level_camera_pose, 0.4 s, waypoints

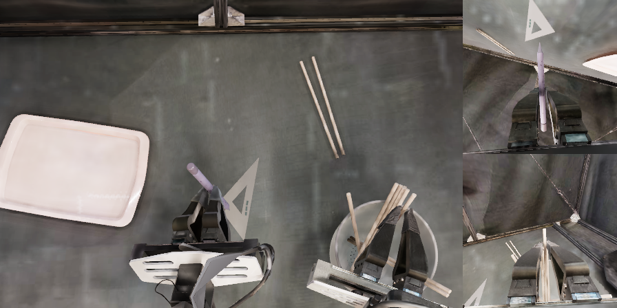R 185 524 86, 34 8 94, 94 0 -34, 3. L -28 596 127, 13 50 86, -95 30 -3, 8. Camera 703, 0 96 29, 100 0 0
R546631272534508594594500466003 L493649282513550586405530497008

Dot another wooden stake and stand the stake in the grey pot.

R547634271534504594594499466000 L493649282513550586405530497000
